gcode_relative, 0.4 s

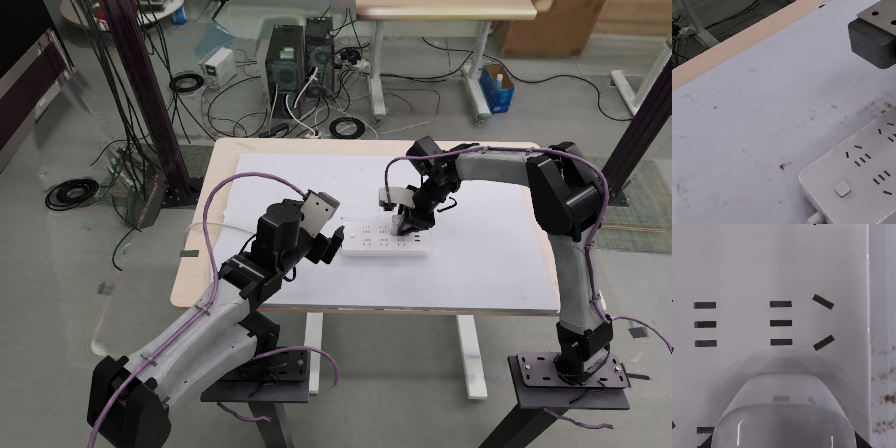R 343 1 69, 1 43 -90, 100 -2 0, 29. L 229 186 223, 85 -42 -32, -50 -83 -24, 85. Camera -373 148 914, 65 1 -76, 2 -100 0

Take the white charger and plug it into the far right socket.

T1 G91 G1 X3.7 Y3.9 Z8.0 A0.8 B-0.4 C0.0 S62.6
T2 G91 G1 X0.0 Y0.0 Z0.0 A0.0 B0.0 C0.0 S85.1
